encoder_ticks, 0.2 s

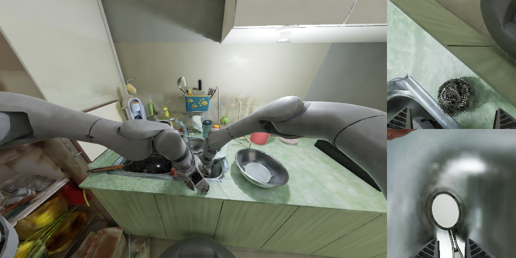R joints 46 -12 -134 -80 69 -35 21, 534 -31 -125, 12 12 -99, 99 -2 11, 25. L joints -50 55 110 -153 2 39 -54, 368 -9 86, 24 -33 -91, -47 78 -41, 83. Base. Camera 43 27 554, 87 -1 -49, -1 -100 0
2567,1910,526,1133,2835,1645,2282,25,1481,2671,3300,313,2067,2492,1436,83,0,0,2048

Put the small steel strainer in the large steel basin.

2566,1911,526,1135,2833,1645,2282,26,1481,2671,3300,313,2067,2492,1436,85,0,0,2048
